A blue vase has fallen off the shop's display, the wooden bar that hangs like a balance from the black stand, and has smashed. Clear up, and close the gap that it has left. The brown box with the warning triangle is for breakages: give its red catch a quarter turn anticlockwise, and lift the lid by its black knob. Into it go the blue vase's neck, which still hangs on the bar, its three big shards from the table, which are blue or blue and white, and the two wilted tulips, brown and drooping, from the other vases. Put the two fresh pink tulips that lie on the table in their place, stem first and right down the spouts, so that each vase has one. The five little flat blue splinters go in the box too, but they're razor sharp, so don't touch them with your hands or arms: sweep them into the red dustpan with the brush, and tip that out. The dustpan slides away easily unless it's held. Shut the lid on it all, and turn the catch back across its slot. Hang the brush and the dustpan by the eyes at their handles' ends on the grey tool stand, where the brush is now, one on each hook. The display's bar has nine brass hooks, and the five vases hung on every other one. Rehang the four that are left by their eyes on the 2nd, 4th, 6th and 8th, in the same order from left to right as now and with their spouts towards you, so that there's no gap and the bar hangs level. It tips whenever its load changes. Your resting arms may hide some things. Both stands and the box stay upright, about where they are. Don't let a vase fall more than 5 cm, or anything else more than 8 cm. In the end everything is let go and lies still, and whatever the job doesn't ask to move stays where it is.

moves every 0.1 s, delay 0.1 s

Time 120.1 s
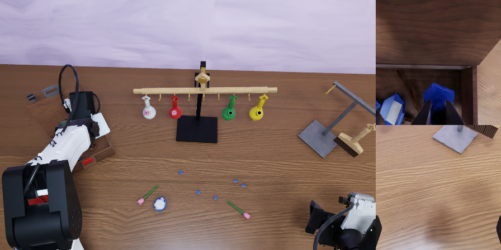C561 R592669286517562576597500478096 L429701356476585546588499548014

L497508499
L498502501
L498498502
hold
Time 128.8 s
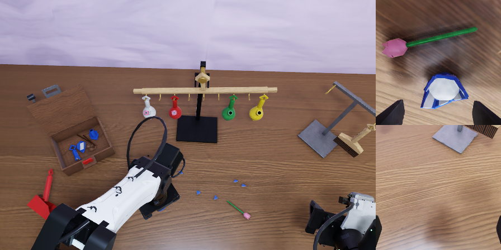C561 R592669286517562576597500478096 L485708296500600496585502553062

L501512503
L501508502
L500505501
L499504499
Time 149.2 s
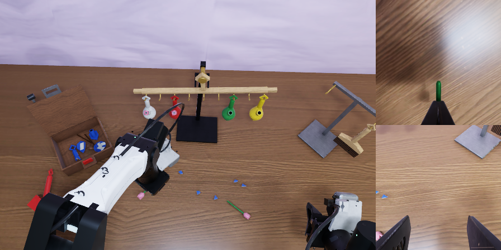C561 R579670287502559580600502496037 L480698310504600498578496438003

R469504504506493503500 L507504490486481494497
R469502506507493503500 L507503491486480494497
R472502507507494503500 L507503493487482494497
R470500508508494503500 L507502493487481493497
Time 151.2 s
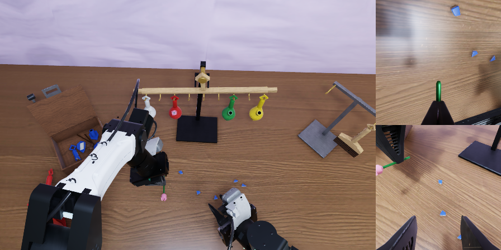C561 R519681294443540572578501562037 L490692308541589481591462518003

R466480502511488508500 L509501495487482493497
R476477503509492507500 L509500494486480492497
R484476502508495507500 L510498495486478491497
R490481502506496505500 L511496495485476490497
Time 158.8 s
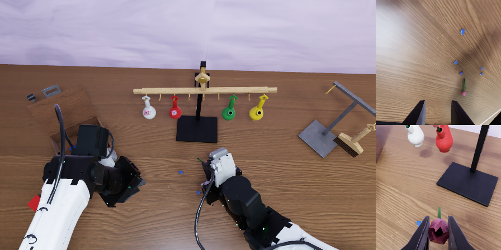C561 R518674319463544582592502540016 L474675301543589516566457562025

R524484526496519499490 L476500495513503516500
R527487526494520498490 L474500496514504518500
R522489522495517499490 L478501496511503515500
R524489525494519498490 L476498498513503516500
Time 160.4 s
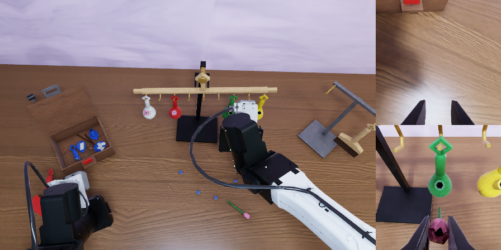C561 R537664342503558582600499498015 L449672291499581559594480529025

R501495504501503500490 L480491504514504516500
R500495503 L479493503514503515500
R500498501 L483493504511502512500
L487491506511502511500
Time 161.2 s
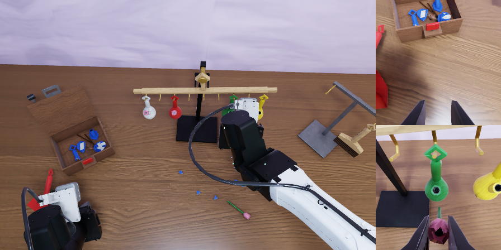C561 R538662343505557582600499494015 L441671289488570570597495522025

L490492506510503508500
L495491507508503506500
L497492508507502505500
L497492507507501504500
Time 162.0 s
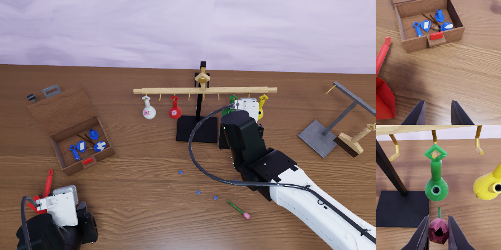C561 R538662343505557582600499494015 L440670290486564575598499519025

L498497502503499501500
L498498501
hold
hold
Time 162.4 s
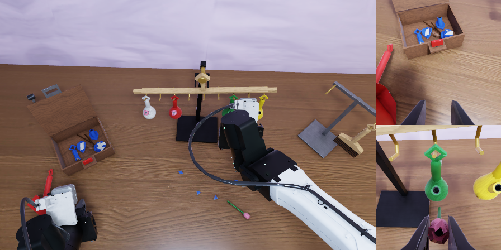C561 R538662343505557582600499494015 L439668291485562577598499519025

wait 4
R499499502
R499497505501500501490
R499496508
R498494509
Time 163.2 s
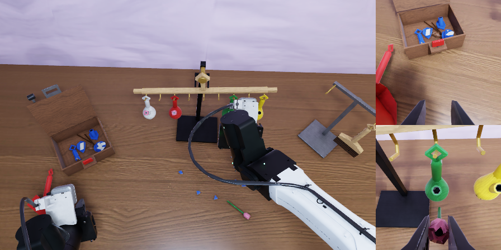C561 R537663344506557582600499494015 L439669291485562577598499519025

R498492510502501501490
R499492510
R500493510502501501490
R502494509
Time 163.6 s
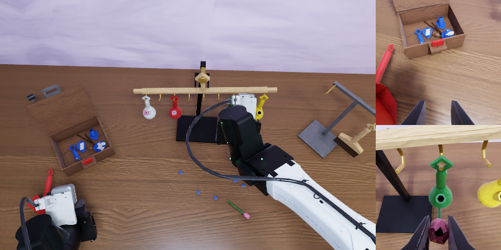C561 R536661346505556583600500494015 L439669291485562577598499519025

R502496507
R502496505
R501497503
R501497502
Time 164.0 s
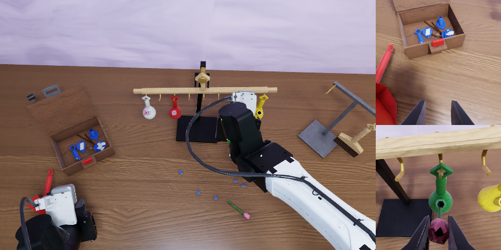C561 R536661347506555583600500493015 L439669290485562577598499519025

R501497502
R501497503
R501497502
R501498502
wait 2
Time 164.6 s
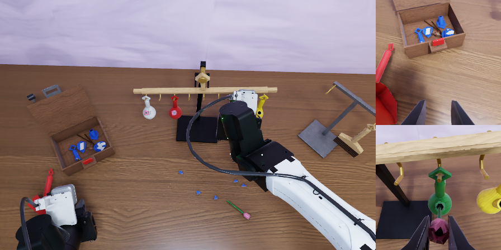C561 R537660348506555583600500493015 L439669290485562577598499519025

hold
R500500501
R501501502
R501502503
R500503503500501501490
R499503504
R498503505500501501490
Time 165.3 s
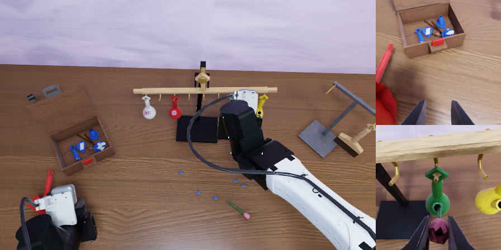C561 R537661349507556583600499493015 L439669290485562577598499519025

R499503505
R499504505500501500490
R500505505
R499505506499501500490
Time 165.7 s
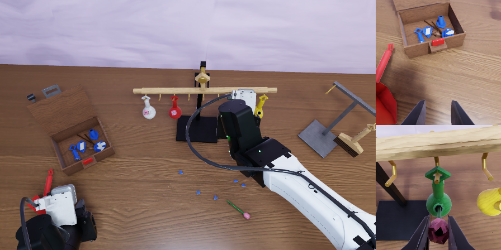C561 R537663350507557582600498492015 L439669290485562577598499519025

R500502504
R500499503
hold
hold
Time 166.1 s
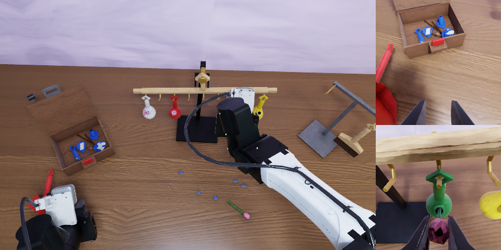C561 R537663352508557582600498492015 L439669290485562577598499519025

hold
hold
hold
hold
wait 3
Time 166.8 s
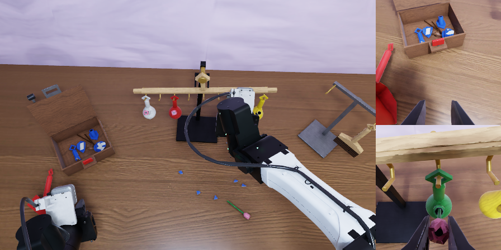C561 R537664351508557582600498492015 L439669290485562577598499519025

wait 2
R500503501
R500506503
R500509505499501500490
R499512506
R498511507498501499490
R498509507
R499504505
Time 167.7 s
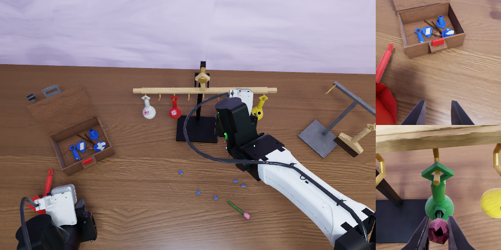C561 R537667353509559580600497491015 L439669290485562577598499519025

R501506504
R501507505499501500490
R500507504
R499507505
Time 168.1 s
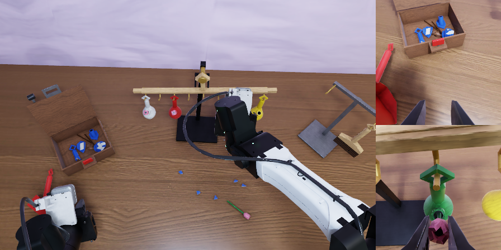C561 R537669354510560580599496490015 L439669290485562577598499519025

R499508504499500499490
R499506504
R499504503
R499502502
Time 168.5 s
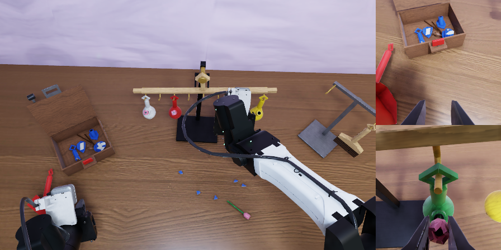C561 R537670355510561579599496490015 L439669290485562577598499519025

hold
hold
R500502501
R500502500
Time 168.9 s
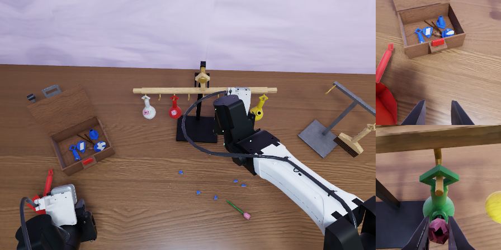C561 R537670355510560579599496490015 L439669290485562577598499519025

hold
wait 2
R500501500500500500515
R500501500500500500515
R500501500500500500513
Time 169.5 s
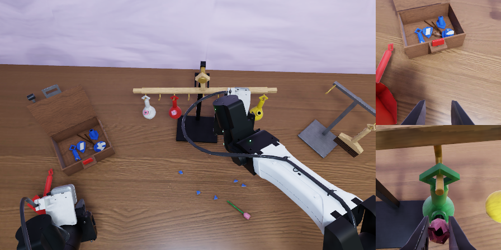C561 R537670355510561579599496490029 L439669290485562577598499519025

hold
hold
hold
hold
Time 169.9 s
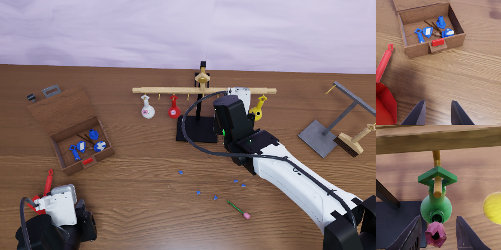C561 R537670355510560579599496490029 L439669290485562577598499519025

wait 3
L514503501497498498493
L528506503494496497493
R499498495 L539509503491493495500
R497495490 L533512500489485494500
R496492486 L523512498489478495500
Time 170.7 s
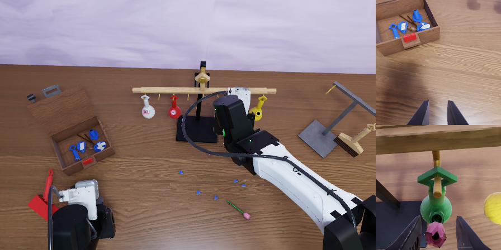C561 R537670355510560579599496490029 L455671292495570572599496511018

R497488481 L521511498491476495500
R498483476 L523509499492476495500
R498477474 L525509499493478495500
R504475470 L527508499492480494500
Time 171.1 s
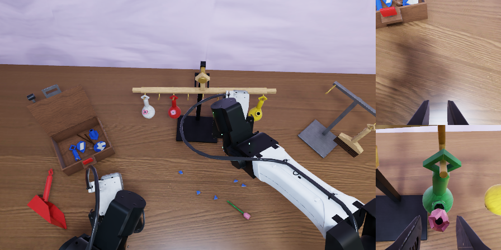C561 R536669351510561578599495491029 L467674293488579560596495526018

R509478466 L529509498492481494500
R513482463 L530508498492483494500
R522488463500503500500 L531509497491484495500
R528493463500503500500 L531511496490486496500
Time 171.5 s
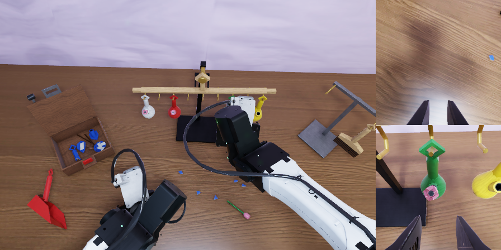C561 R539664342510561579599496491029 L480676295486585551591491540018

R535497463500504500500 L532512494489487496500
R526496473500503501500 L521510492491490497500
R528496474501503501500 L521511491490491497500
R528498472501503501500 L524511491489491498500
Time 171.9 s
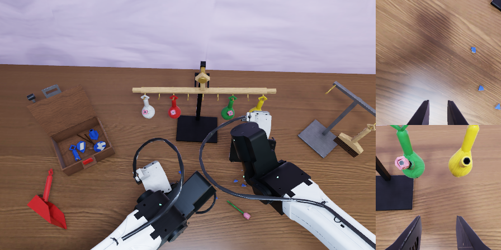C561 R547665333512561578599496488029 L491678296487589544586488549018

R532501465 L532513492487491498500
R522496475 L522512490489493499500
R522496475500501502500 L520512488488493499500
R523500473 L521512488487492499500
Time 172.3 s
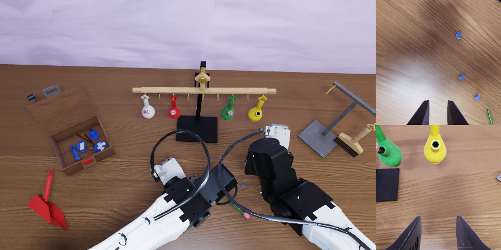C561 R555665325513560579599498485029 L502680297490593536582487556018

R530505465498500500500 L531513490486492498500
R522503472 L520512488488494500500
R521503473498499500500 L519512486487493500500
R523505471498499500500 L521512486486493500500
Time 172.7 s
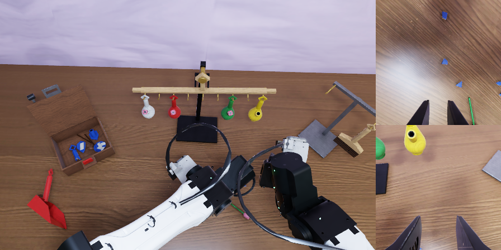C561 R563665317514560579599499483029 L513682298494596527577487563018

R530509464497500499500 L530514488485492500500
R521506471 L519514486487494501500
R519505473497498499500 L518514484486494502500
R521509471496498499500 L519513485485493501500
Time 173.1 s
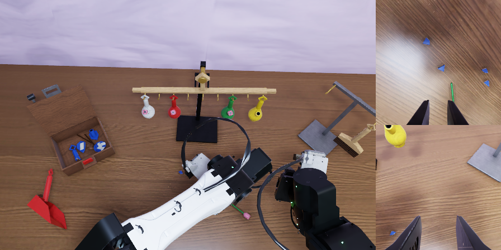C561 R572665309516560579598500481029 L524684299498598519572489568018

R528511464496499499500 L529513488485492500500
R519509471497498500500 L518514485487494502500
R517510471496497500500 L513517482487495503500
R516511472495496500500 L509519482487495504500
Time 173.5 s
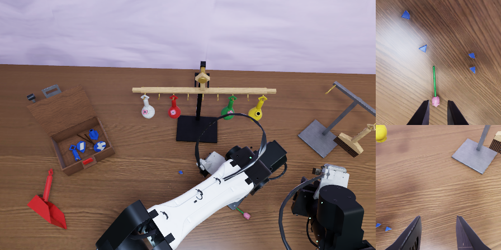C561 R581665301518559579597501477029 L535686300502599511567490573018

R518514470495497499500 L512520485487495503500
R513511473496496500500 L510520485488496503500
R504510480496494500500 L503516483490497504500
R502510484495494500500 L496516483491499505500
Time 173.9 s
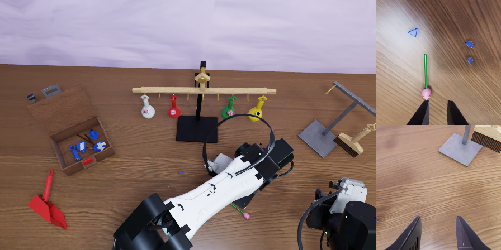C561 R589666293520559578597501474029 L542690300505600505563493577018

R500510485496494500500 L493517484493499506500
R501508486497495500500 L491520485494500506500
R500507487498495500500 L491521486494500506500
R499507489498495501500 L490522485494500507500
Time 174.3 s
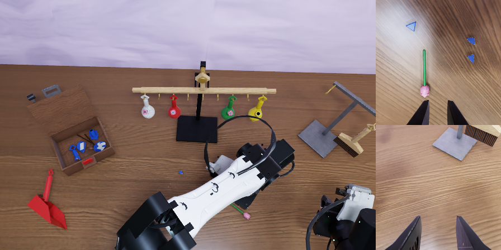C561 R591667290520561577597500475029 L543691300506600504563493578018

R499507489498496501500 L490523485494500507500
R499507490498496501500 L489524485494500507500
R498506490499495501500 L488524484494501507500
R496506492499495501500 L489521484494501507500
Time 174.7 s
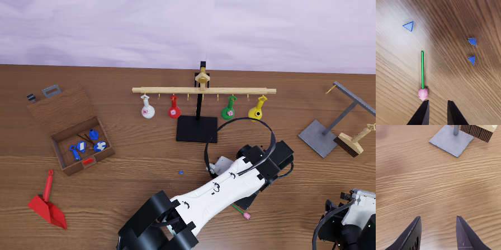C561 R593668287520562576597500474029 L543694300506600504562493578018

R493505495499495500500 L489518485494501507500
R491504497499495500500 L489516485494501507500
R493504497499496501500 L488515484494501507500
R494504497499497501500 L488515484494501507500
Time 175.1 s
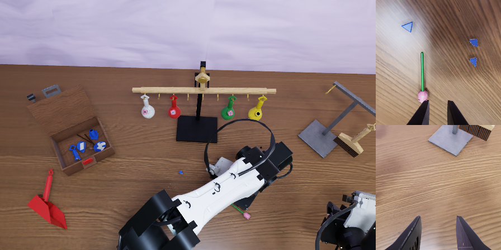C561 R594668287519562576597500475029 L543695300507600504562493578018

R494504497499497501500 L488515484494501507500
R495503497 L489513486495501507500
R496502498 L491508490496500505500
R498501499 L493503494497500503500
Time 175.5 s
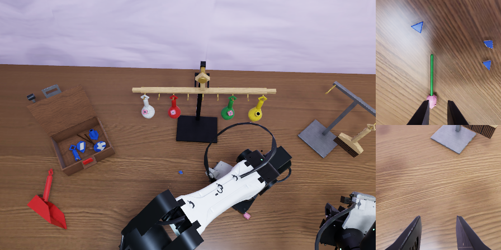C561 R592669286518562576597501477029 L541698297502600500564499577018

L496500497
L498499499
hold
hold
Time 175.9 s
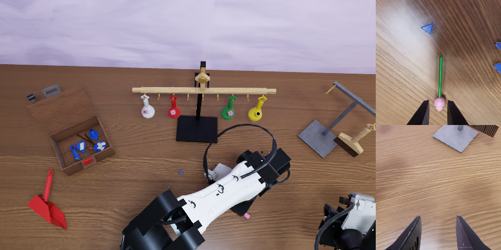C561 R592669286517563576598501478029 L540699296500600498564501577018

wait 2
L502508502501500499500
L503516502502501499500
L503518502
L505518504502501498500
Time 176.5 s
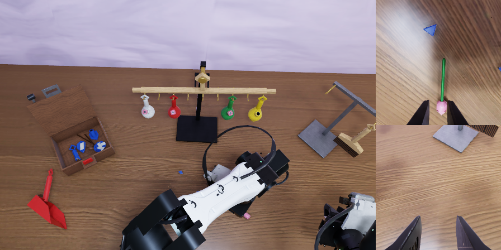C561 R592669286517563576598501478029 L539702295499600497564503577018

L507516505503501497500
L507515505503501497500
L506514505503501497500
L506510505503501498500
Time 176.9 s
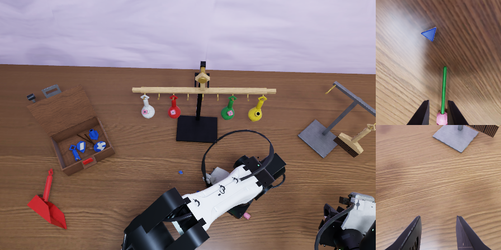C561 R592669286517563576598501478029 L539706295500600498564501577018

L506509504502501498500
L505509504502501498500
L504511503
L504511503
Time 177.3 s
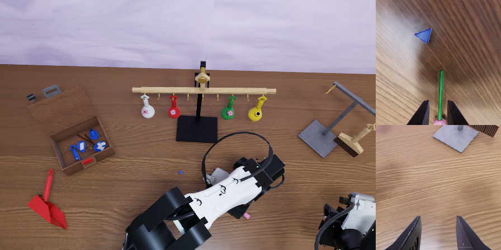C561 R592669286517563576598501478029 L540708296501600499564500577018

L504509503
L504506503
L504503503
L503502503
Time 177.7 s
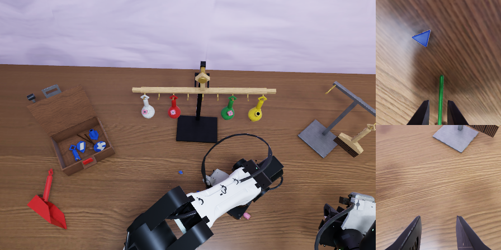C561 R592669286517563576598501478029 L540710296501600499564500577018

L503502502
L503502502
L503502502
L502502501
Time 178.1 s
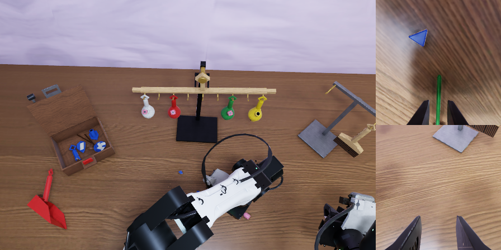C561 R592669286517563576598501478029 L541710296502600499564499577018

hold
hold
hold
L498502500
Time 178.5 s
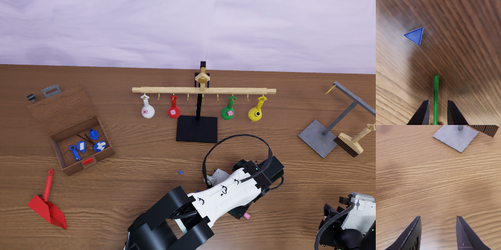C561 R592669286517563576598501478029 L541710296503600500564498577018

L498503500500501502500
L497505500
L498505500
L498504500500500502500
L498504500
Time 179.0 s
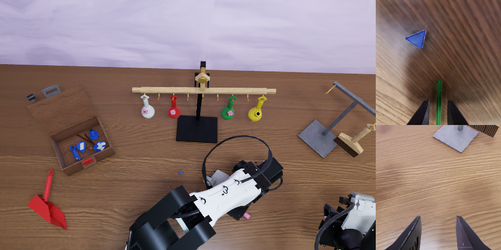C561 R592669286517563576598501478029 L541712296501600499564500577018

L497505500499500502500
L497504500
L497504500
L500500500500500500500
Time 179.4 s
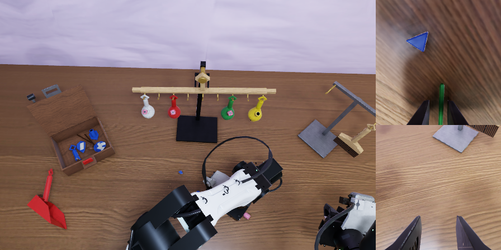C561 R592669286517563576598501478029 L540713296501600499564501577018

hold
L500499500
L500498500
L499497500
L499496500
L499495500
L499495500
L499495500500500500481
L499495500500500500481
L499495500500500500496
L499495500
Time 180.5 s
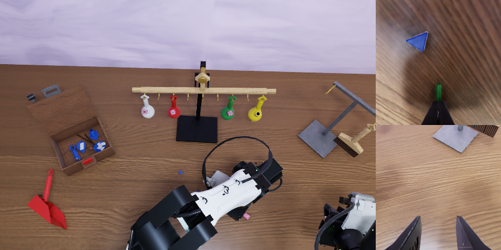C561 R592669286517563576598501478029 L540713296500600499564501577003

L500496500
L500496500
L501486501
L501476501
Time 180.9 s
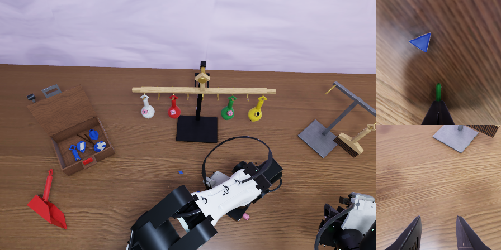C561 R592669286517563576598501478029 L540713295500600498564502577003

L501466501
L504459503
L504465503
L503475502
